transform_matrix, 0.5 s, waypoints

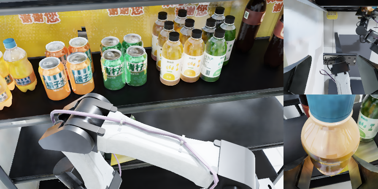R 314 49 -197, 97 -16 -16, -18 -97 -14, 61. L 188 276 311, 46 1 -89, 2 -100 0, 87. Camera -164 -32 486, 72 -11 -69, -16 -99 0
right matrix: 0.135 -0.182 0.974 0.314 -0.168 -0.973 -0.158 0.049 0.977 -0.142 -0.162 -0.197; gripper: 0.061
left matrix: 0.889 0.025 0.458 0.188 0.020 -1.000 0.015 0.276 0.458 -0.004 -0.889 0.311; gripper: 0.087

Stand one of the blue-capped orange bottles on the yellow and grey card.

right matrix: 0.182 -0.195 0.964 0.311 -0.066 -0.980 -0.185 0.017 0.981 -0.030 -0.191 -0.217; gripper: 0.020
